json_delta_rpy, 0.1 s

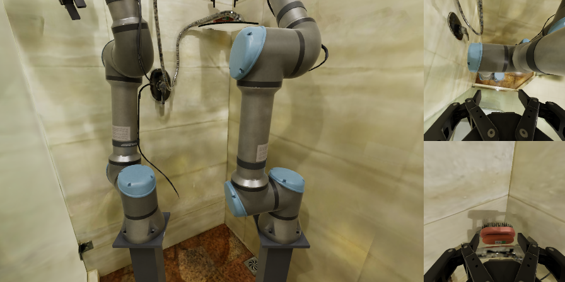R 484 -54 1381, 85 -5 -53, -5 -100 0, 88. L 41 357 1245, 6 -28 -96, -74 -66 15, 88. Camera -564 5 1112, 94 -1 -35, 0 -100 1

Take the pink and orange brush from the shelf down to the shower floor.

{"right": {"position": {"x": 0.1, "y": -0.1, "z": -0.5}, "rotation": {"roll": 0.0, "pitch": 0.3, "yaw": -0.1}}}
